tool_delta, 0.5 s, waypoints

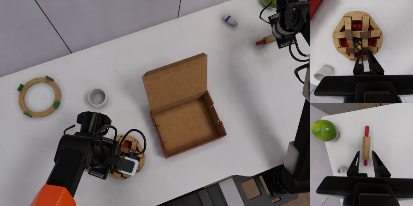R 414 790 450, 28 90 33, 32 23 -92, 34. L -123 795 34, 20 98 -5, -30 1 -95, 13. Camera 843, 0 97 26, 100 0 0

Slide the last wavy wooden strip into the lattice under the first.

R500500500500500500501 L496501503499504499513
